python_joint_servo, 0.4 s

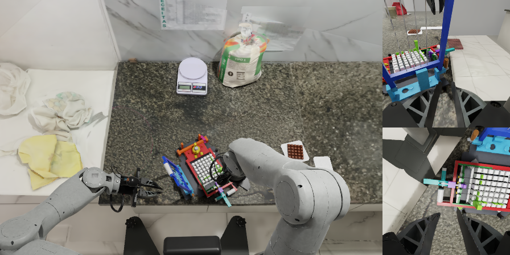R joints 61 -83 -79 -118 58 -7 34, 345 -161 173, 2 0 -100, 81 58 2, 29. L joints 21 -21 17 -95 -57 -22 -51, 330 110 112, -3 -92 -38, -100 4 0, 19. Camera 8 12 1236, 47 -2 -88, -2 -100 2
right.servo_j([1.069, -1.445, -1.380, -2.063, 1.005, -0.127, 0.593])
right.gripper.move(0.029)
left.servo_j([0.362, -0.363, 0.290, -1.656, -0.997, -0.384, -0.898])
left.gripper.move(0.019)

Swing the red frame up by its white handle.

right.servo_j([0.922, -1.447, -1.417, -2.045, 1.003, -0.067, 0.484])
